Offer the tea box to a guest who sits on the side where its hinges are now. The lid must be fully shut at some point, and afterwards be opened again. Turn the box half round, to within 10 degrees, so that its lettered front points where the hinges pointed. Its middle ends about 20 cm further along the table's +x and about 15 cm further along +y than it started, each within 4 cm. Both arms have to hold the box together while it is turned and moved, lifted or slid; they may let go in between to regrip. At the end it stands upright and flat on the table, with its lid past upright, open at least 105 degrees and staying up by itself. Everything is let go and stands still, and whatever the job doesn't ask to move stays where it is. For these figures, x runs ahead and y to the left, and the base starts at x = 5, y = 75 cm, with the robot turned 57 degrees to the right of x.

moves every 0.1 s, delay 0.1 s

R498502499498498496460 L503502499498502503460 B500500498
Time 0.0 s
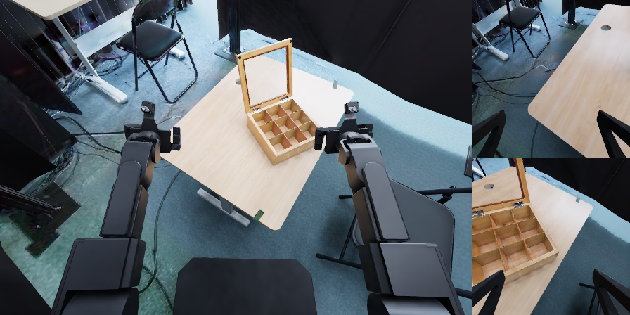C560 R572627346508554584599487499099e578605228 L438628348492554584599514500099e432604230

R495504499496495493460 L507505498496505506460
R492506499493491489460 L511506497494507509460
R493506499492490486480 L513506498492509511480
R492503501493489486500 L512504500493510511500
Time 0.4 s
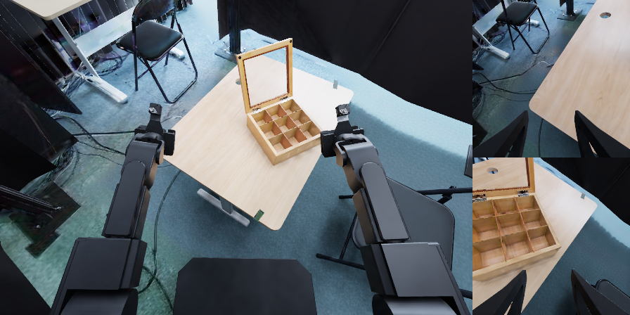C560 R570630344507559580597477508048e580604229 L441630346492559580597522494047e431604231

R490503502493489486500 L512502501494510511500
R492505501493488486500 L512504500493510511500
R491506502492488487500 L512505500492510511500
R494507501492488487500 L512505501492511511500
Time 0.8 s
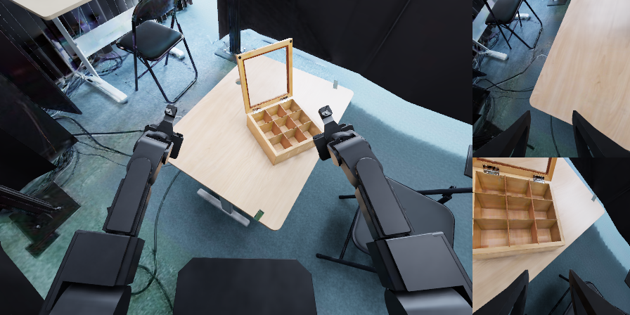C560 R565632343506567574588462528045e586601233 L445633345492566574591535478045e427603234

R493506502492488487500 L511505500493511511500
R494507501492488487500 L510507499493511511500
R493507502493487488500 L511508498492511510500
R494507501492486488500 L510507499492511510500
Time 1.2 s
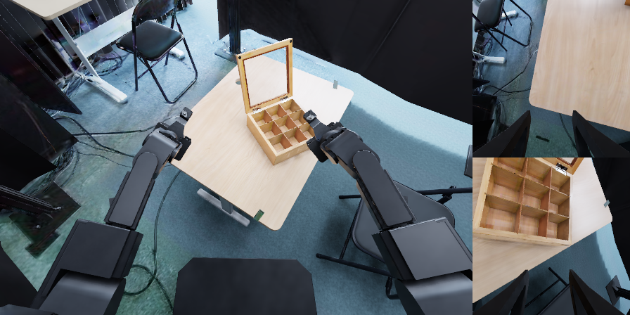C560 R561635342504574567574453548045e591598239 L450635344493573568581544461045e424601239

R495507501492487488500 L510506500492511510500
R495506503493487488500 L509506500492512510500
R494507502493486489500 L510507499492512509500
R494508501492486489500 L508507499492512509500
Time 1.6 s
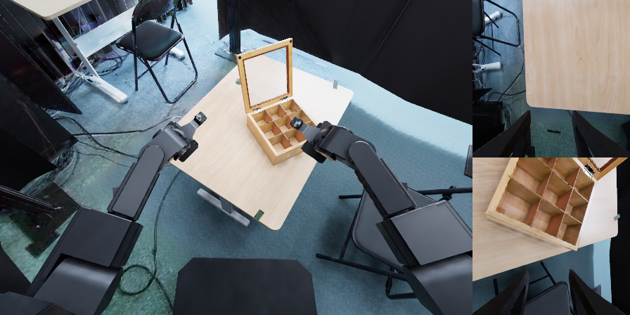C560 R557638342503581558554450567045e594594246 L455638343493579560568548444045e423599245

R496507501492486489500 L509508499492512509500
R495507502493485490500 L509507499493512509500
R495507502493485491500 L509507499492512508500
R497507502493485490500 L508508498492512508500
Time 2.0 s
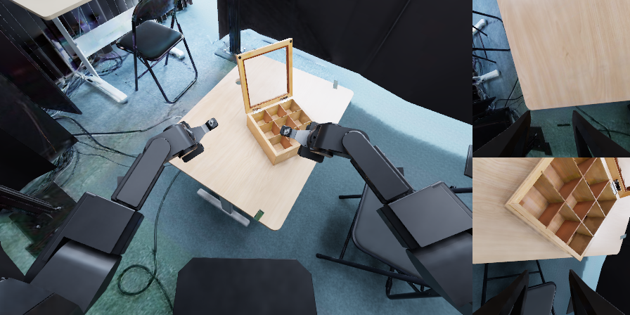C560 R553641340501588548528454584045e596590255 L461641342493585552549548427045e422596252

R496507503493485491500 L507507499492512508500
R496507503493485491500 L508508498492513508500
R497507502493485491500 L508508499492513507500
R496508502493485492500 L508508499492513507500
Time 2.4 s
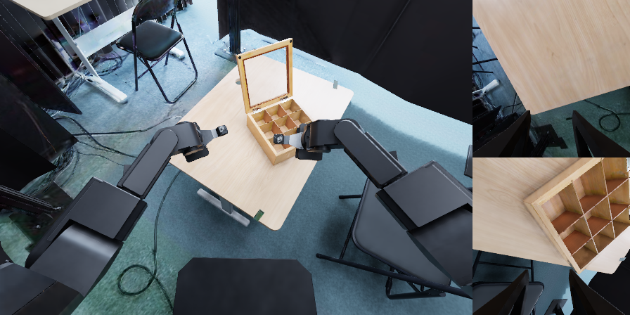C560 R550644339501592540505460592045e596585263 L465643341493589545533544417045e422593258

R495507502493484492500 L508508499492512507500
R494507502493484493500 L510508498491513506500
R493507503493484494500 L510508498491513505500
R494507503493484494500 L512508499492513505500
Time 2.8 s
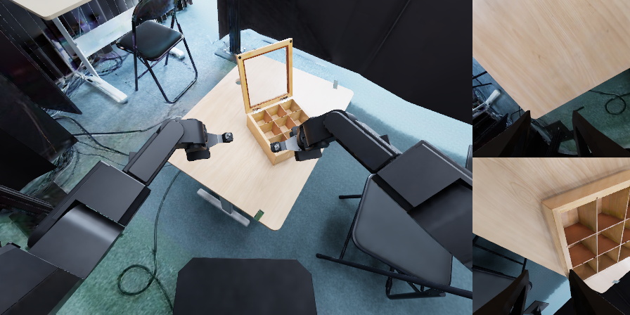C560 R548647339500595530480471594045e595579272 L467646340491593535513536408045e423589265

R492506503493483494500 L515508498492514504500
R489506502494482495500 L515508497492514504500
R491506503494483495500 L513507498492514504500
R492507502493483495500 L512508499492514504500
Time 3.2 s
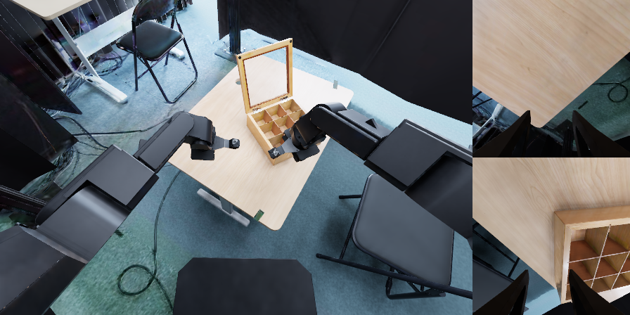C560 R544650338498598519456482588045e591571282 L472649339493596526494526404045e426585273

R492506503494482495500 L511508499492514505500
R492506503495482496500 L511508498492514504500
R492506503495482497500 L511507498492514504500
R497503504497489497500 L505504499495508503500
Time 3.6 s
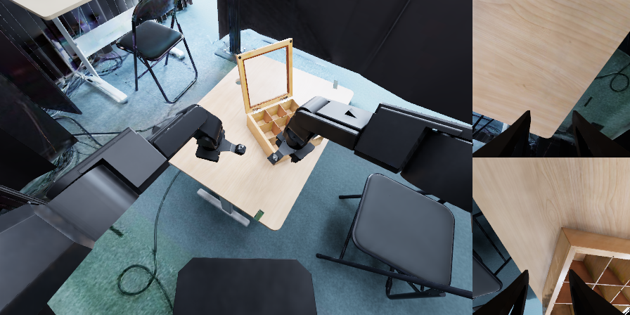C560 R540653337497600508434492575045e585563291 L477652338493598517474515405045e431580281

R497502505498491497500 L505504500496507503500
R495503504497489498500 L506506497494509502500
R495503505498488497500 L507505499494509503500
R493501506498489499500 L507502501496509502500
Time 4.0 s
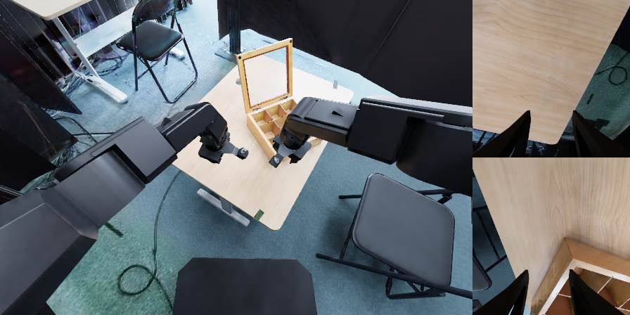C560 R538655336497600501423497564045e579559296 L480654337493599511463507408045e435576287

R496502505498490499500 L505503499496509502500
R498502506498490498500 L503505498495508503500
R497501506499492499500 L503504499496507502500
R498499507501496499500 L501501501499504502500
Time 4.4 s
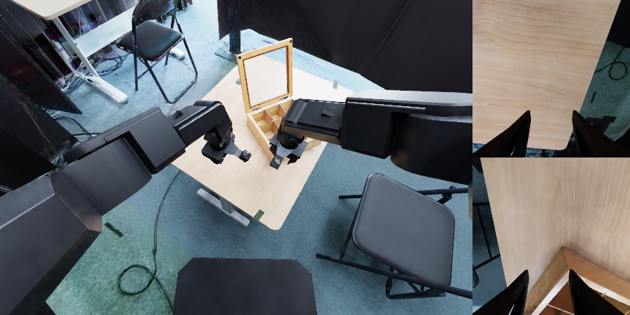C560 R536657335497600495415500553045e573556299 L483656337494600506452502412045e440571292

R500497507 L498500501
R500497506
R499497506
R499497506
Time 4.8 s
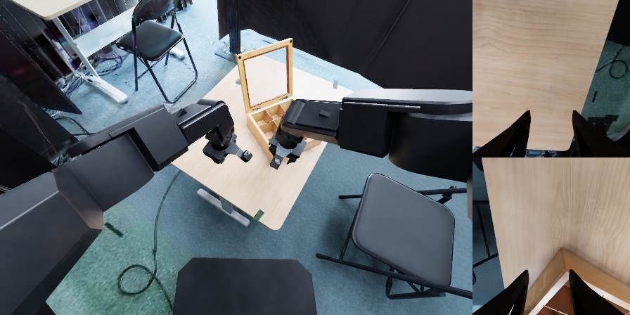C560 R536657336497600495414500551045e572556300 L483656337493600505451501413045e441570293

R499498505
R499499503
hold
hold
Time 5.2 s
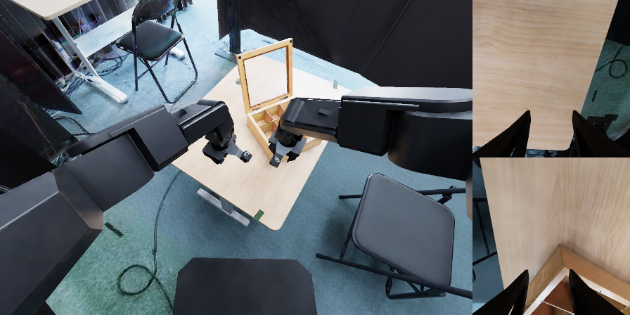C560 R536656337498600496414500551045e571555300 L483656337493600505450501413045e441570293

hold
B503504495
B506508490
B508512485
B511516482
B512517481
B512518481
